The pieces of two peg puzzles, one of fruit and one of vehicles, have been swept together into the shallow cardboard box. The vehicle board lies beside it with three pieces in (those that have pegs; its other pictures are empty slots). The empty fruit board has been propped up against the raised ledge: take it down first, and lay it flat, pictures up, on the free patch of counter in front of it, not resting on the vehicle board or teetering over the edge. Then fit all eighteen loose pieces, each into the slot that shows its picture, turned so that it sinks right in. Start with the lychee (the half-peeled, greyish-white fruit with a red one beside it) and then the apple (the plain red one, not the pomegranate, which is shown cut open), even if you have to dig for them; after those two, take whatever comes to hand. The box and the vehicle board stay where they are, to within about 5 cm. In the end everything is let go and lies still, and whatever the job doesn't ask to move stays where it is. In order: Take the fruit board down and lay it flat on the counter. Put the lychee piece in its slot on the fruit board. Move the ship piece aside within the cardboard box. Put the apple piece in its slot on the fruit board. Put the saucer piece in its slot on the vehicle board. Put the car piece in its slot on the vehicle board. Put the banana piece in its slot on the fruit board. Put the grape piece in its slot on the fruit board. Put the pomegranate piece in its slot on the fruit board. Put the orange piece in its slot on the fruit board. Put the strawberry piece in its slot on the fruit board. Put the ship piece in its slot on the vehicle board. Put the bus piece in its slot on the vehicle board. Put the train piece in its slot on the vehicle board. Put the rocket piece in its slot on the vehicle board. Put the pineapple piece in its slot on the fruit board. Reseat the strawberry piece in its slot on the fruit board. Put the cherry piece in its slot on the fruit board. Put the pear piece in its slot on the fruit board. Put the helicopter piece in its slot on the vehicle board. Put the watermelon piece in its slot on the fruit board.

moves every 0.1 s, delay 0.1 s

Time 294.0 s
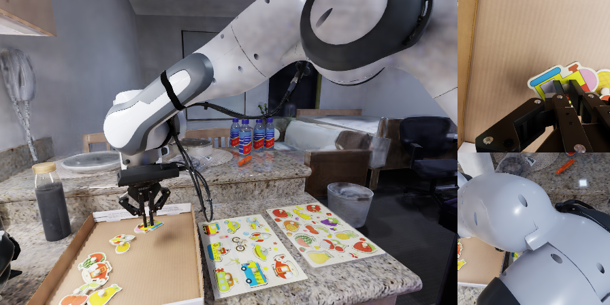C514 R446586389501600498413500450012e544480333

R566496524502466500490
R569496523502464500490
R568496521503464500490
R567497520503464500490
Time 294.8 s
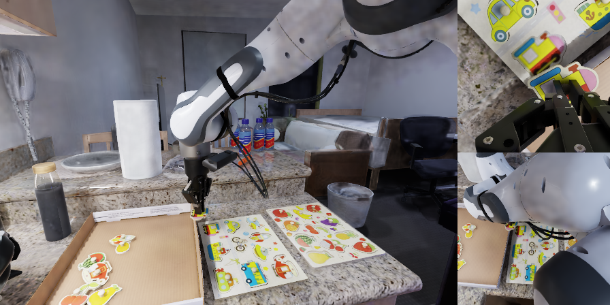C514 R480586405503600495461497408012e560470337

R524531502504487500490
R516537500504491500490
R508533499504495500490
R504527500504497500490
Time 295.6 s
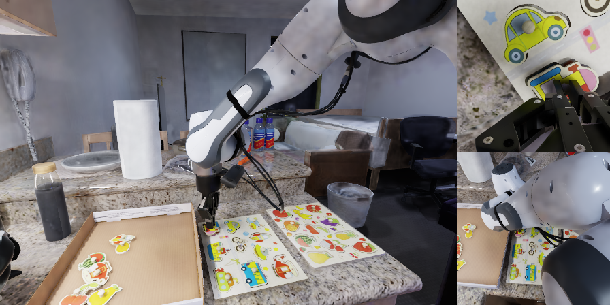C514 R487599405503600496474497403012e561472341

R503501502504499500490
R503501502504499500490
R503501501503499500490
R504501500
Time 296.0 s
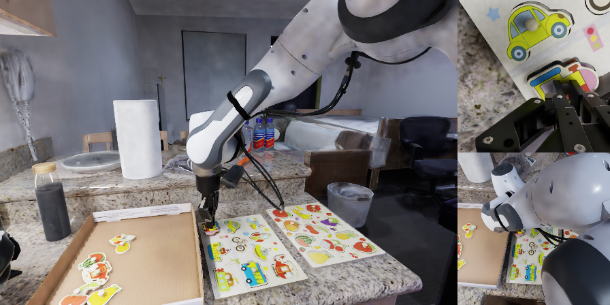C514 R486600406503600498476499403012e562472341

R504499500
R504499500
R503498499
R501498499
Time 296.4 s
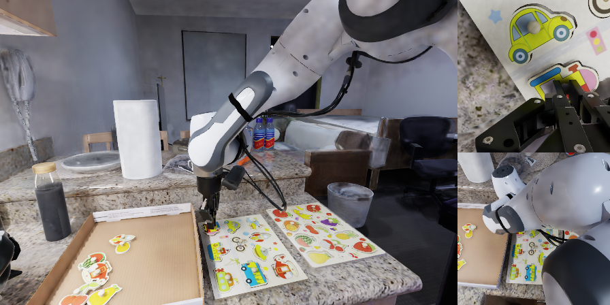C514 R487600406503600499476500403012e562471340

R499498499
R499498499
hold
hold
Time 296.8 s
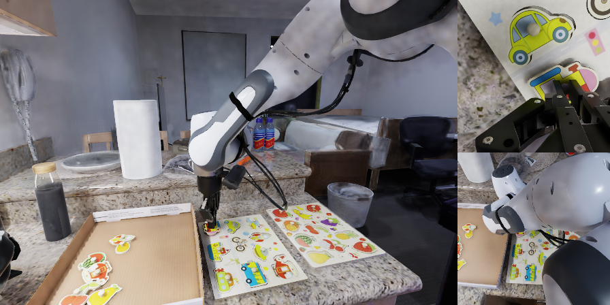C514 R488599406503600500475500403012e562471340

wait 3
R499502501
R498503501
R498502501
R498502501
R498502501
R498502501
R498502501
R498502501
R498502501
R498502502
R498502502
R498502502
R498502502
R498501502
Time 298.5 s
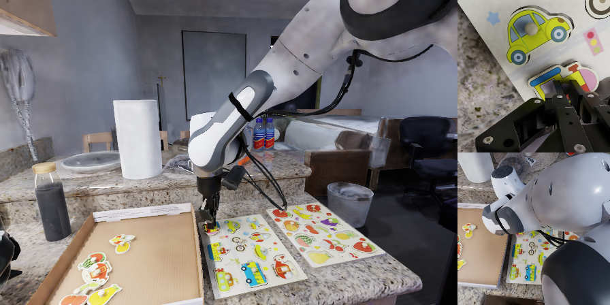C514 R487600406503600499475500403012e562471340

R499500502
hold
hold
hold
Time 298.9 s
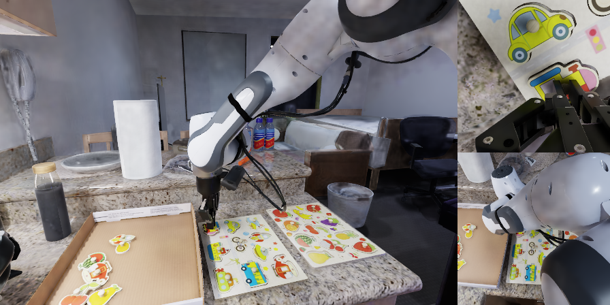C514 R487600406503600500475500403012e561472340

hold
hold
R501500499
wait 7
R500500498
hold
hold
hold
hold
hold
R501502499499499500490
R501505499
R501505499
R500505500
R500503500
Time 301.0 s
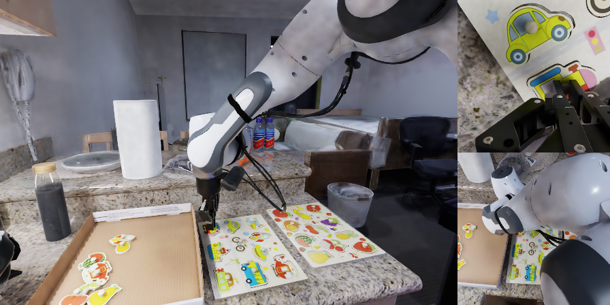C514 R487601406504600499476500403012e561472340

R500503500
R500503500
R500503500
R500503500
R500503500
R500503500
R500503500
R500503500
R500503500
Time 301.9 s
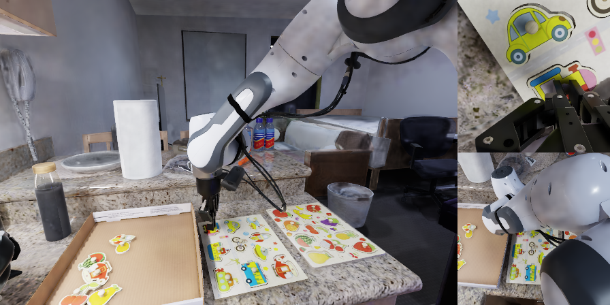C514 R487601406504600499476500403012e561472340

R500503500
R500502500
R500503500
R500504500
R500504500
R500504500
R500504500
R500504500
R500504500
R500504500
R500504500
R500504500
R500504500
R500504500
R500504500
R500504500
R500504500
R500504500500501500515
R500504500500501500515
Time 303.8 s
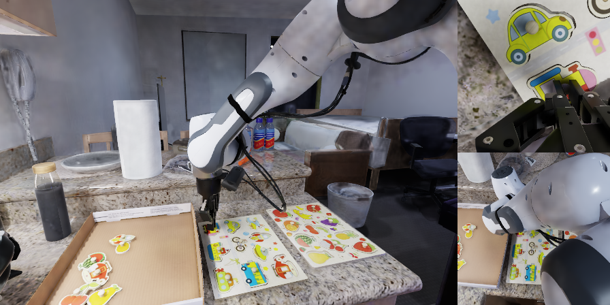C514 R487601406504600499477500403012e561472341

R500504500500501500515
R500503501500501500506
R501503502
R501502502
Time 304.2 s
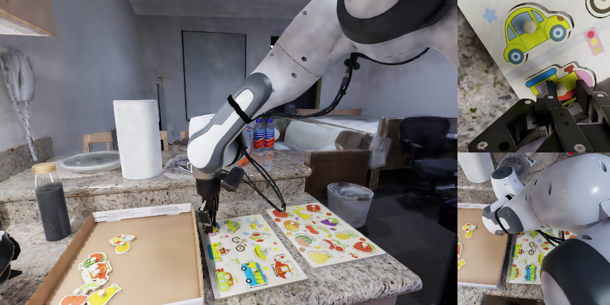C514 R487601405504600498477499403027e561472341

R501502502
R501502502
R501502502
R501502502
R501502502
R501495502
R501488502
R498469502
R496451501501503501500
R487442499501507501500
R479439494501511501500
R464451489501518501500
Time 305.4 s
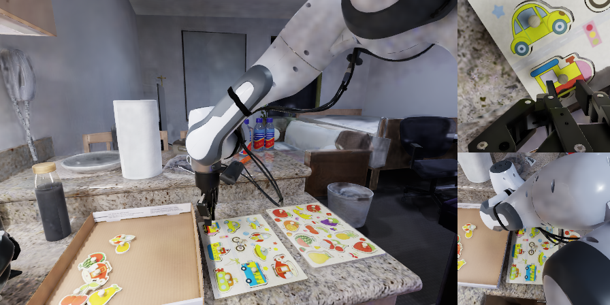C514 R485595407502600499474500403027e562471339

R452467486501524501500
R438480483502530502500
R429488484502534502500
R425493487501536502500
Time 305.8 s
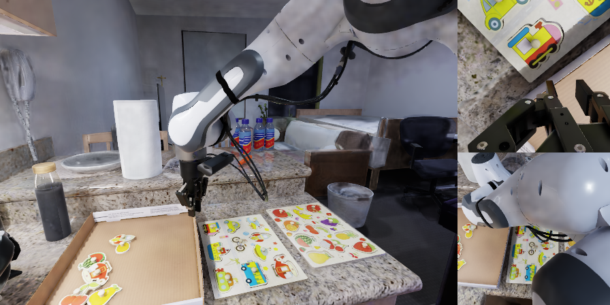C514 R472587403500600501454501411027e558471337

R423494491501536502500
R422494493501537503500
R422492494501537503500
R424491494501535503500
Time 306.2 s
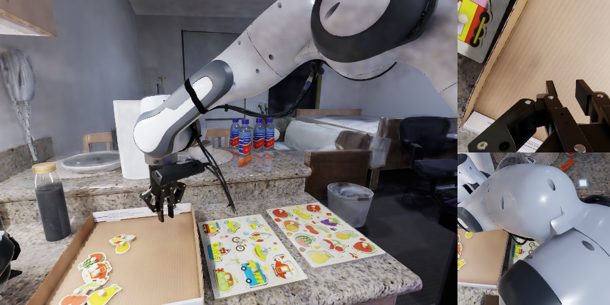C514 R451589399497600503426500432027e547480337

R426490493501534503500
R435489494501529503500
R443489495501525503500
R457488497500519502500
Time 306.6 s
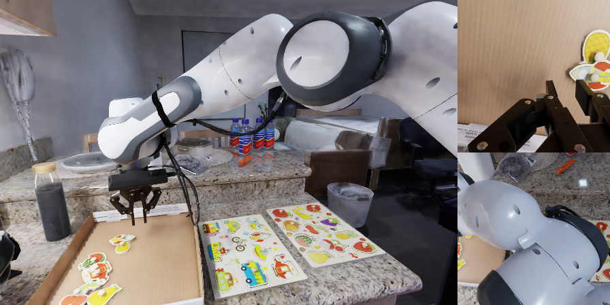C514 R433590397496600505409498458027e537493336

R467486498500514502500
R478484499500509502500
R485483499500506501500
R490482497500504500500
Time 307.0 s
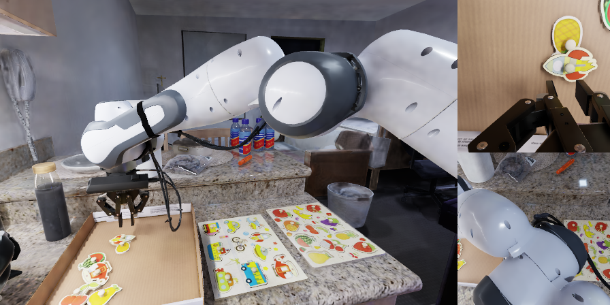C514 R425592397495600506405497469027e532502336

R491481496500503500500
R492481495500503500500
R493481494
R494484494
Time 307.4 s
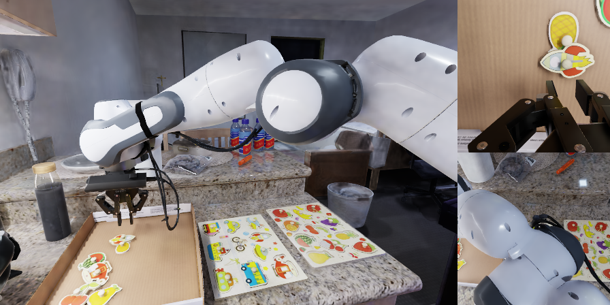C514 R424590397495600506404497471027e531504336

R496490496
R499495499
R502500501
R502502502
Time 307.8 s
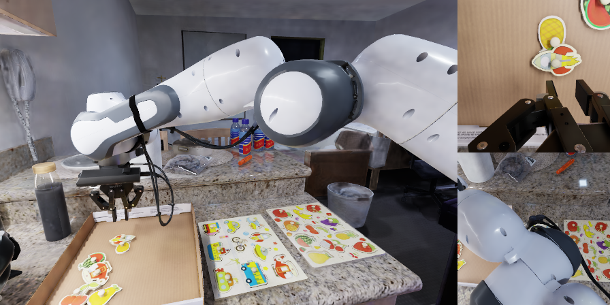C514 R422587396495600506404497472027e530504334

R502502501
hold
hold
hold
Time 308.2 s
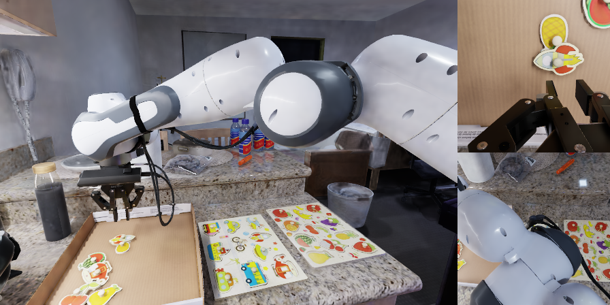C514 R423587396495600506404497472027e530504334

hold
R501505497501500499500
R501510494503500498500
R502520491505500496500
R502529489508500495500
R501531494509499496500
R500530499508499497500
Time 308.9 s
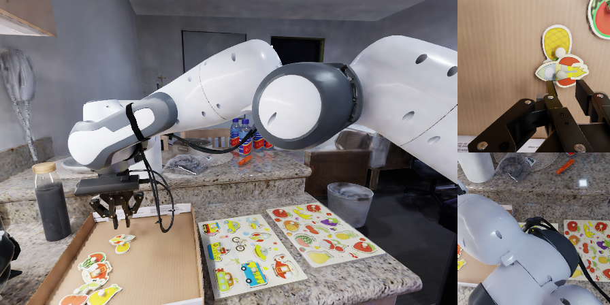C514 R423592393499600508404501473027e529505333

R500522504506499499500
R500515507505500500500
R499507508504500500500
R499502506504499500500
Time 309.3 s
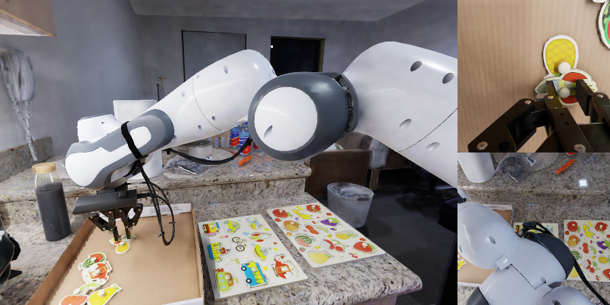C514 R424600392501599510404504473027e527507332

R498499505504499501500
R498499505504499501500
R498499505504499501500
R499500505504499500500
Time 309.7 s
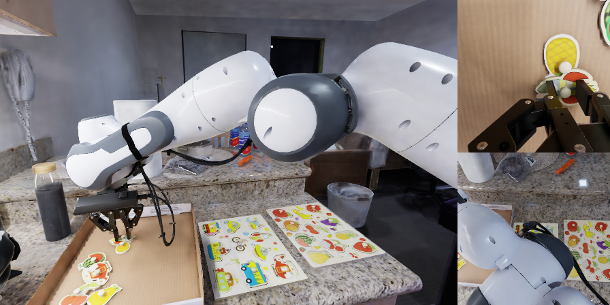C514 R423600392501599511404503473027e527507332

R500500503503499500500
hold
hold
hold
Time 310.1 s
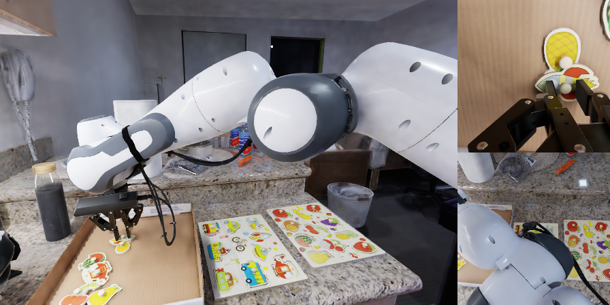C514 R423600394500599514404504472027e527507332

R502499499
R502499499
R502499499
R502499499
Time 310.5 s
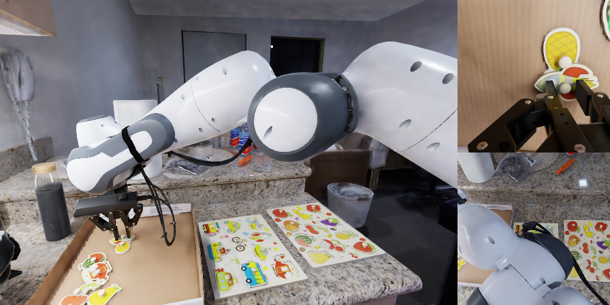C514 R423600394500599514404504472027e527507332

hold
hold
hold
hold
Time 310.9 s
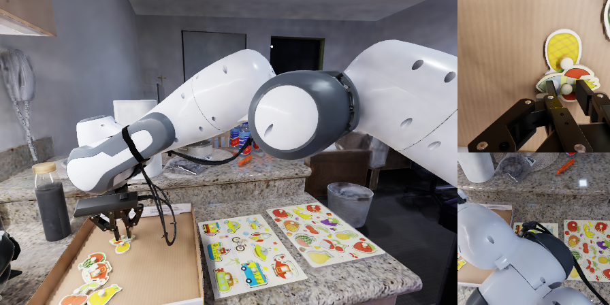C514 R423600393500599514404504472027e527507332

hold
R499499500500500500473
R499499500500500500473
R499500500500500500476
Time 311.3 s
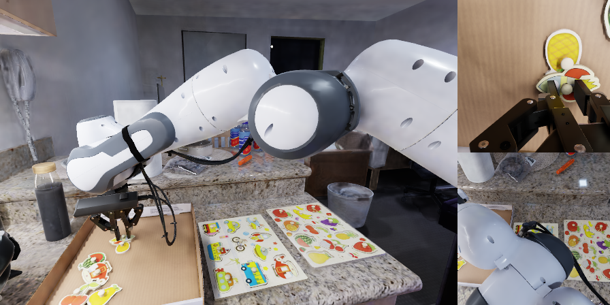C514 R423600393500599514404504472018e527506332

R500500500500500500487
R500500500500500500488
R500500500500500500488
R500500500500500500488
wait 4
R497498502
R495496505
R494488505499500501490
R494481506
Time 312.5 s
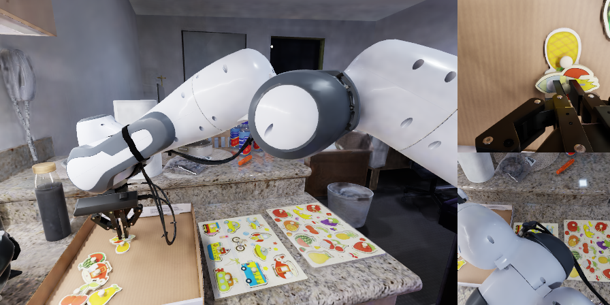C514 R423599394500599514404504472012e527506332

R495471504497500502490
R497462502495500503490
R499464500495500503490
R500470498494499503490
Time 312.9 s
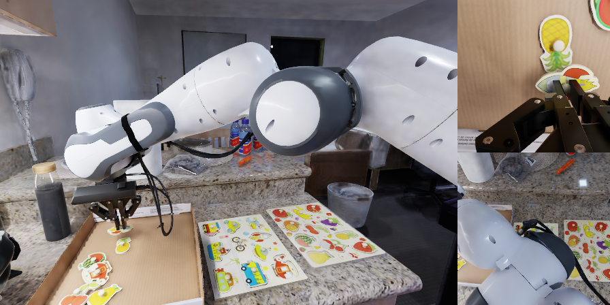C514 R422592396498599515404502473012e528505332

R500482496494498502490
R501493495494498501490
R501500494495498500490
R501502494495497500490
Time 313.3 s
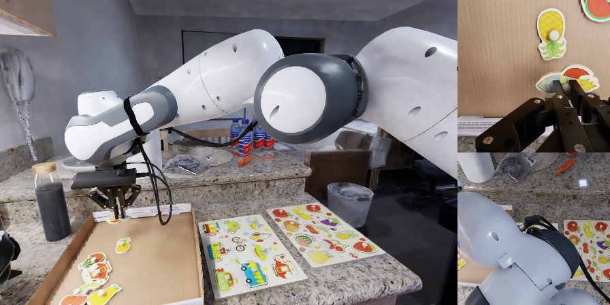C514 R421585396496599514403500474012e529502332

R500502495495497500490
R500502495495498500490
R500501497496498500490
hold
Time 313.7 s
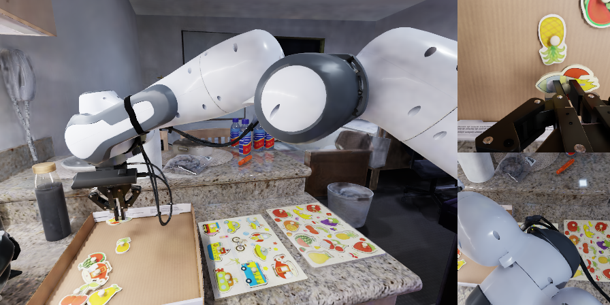C514 R422586395497599511404500473012e529502332

R498500501
R497500501
R497501501
R497502501
